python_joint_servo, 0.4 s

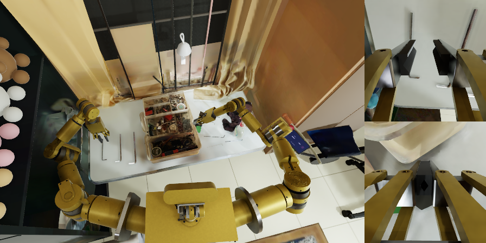R joints -32 66 48 -55 65 70 -37, 603 -103 21, 23 50 -84, 91 -41 0, 0. L joints 12 43 -26 -79 -79 110 -57, 466 506 82, -8 3 -100, 23 -97 -4, 26. Camera -119 30 1322, 49 -3 -87, -6 -100 0
right.servo_j([-0.562, 1.154, 0.830, -0.961, 1.142, 1.219, -0.641])
right.gripper.move(0.000)
left.servo_j([0.211, 0.748, -0.460, -1.376, -1.386, 1.928, -0.998])
left.gripper.move(0.026)

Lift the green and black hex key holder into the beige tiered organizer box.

right.servo_j([-0.510, 1.180, 0.815, -0.886, 1.159, 1.317, -0.784])
left.servo_j([0.088, 0.950, -0.490, -1.414, -1.511, 2.040, -1.522])
left.gripper.move(0.027)
